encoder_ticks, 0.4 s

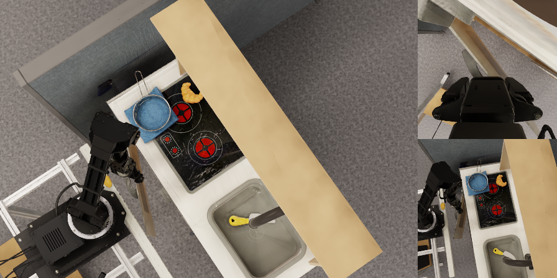R joints 34 42 61 1 -13 -2, 123 72 -123, 0 -3 -100, 58 -82 3, 56. Camera 206 -221 1662, 9 15 -99, 85 -53 0
2432,2528,2746,2054,1901,2029,56

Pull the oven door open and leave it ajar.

2429,2410,2770,2040,2002,2028,56
